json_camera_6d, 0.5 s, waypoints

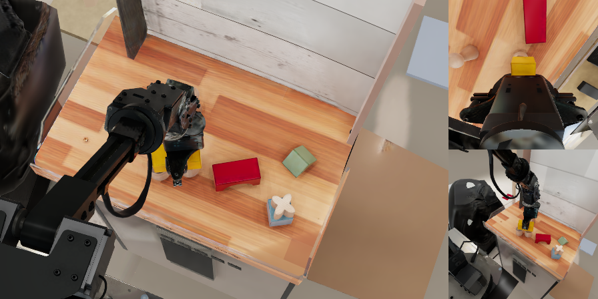R -60 6 846, 0 35 94, 10 93 -35, 28. Camera 867, 0 -34 -94
{"arm": {"position": [-0.060, 0.006, 0.846], "rotation": [0.995, -0.092, 0.030, 0.097, 0.933, -0.346], "gripper": 0.028}}

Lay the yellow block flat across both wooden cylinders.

{"arm": {"position": [-0.066, 0.006, 0.853], "rotation": [0.994, -0.103, 0.033, 0.108, 0.933, -0.344], "gripper": 0.017}}
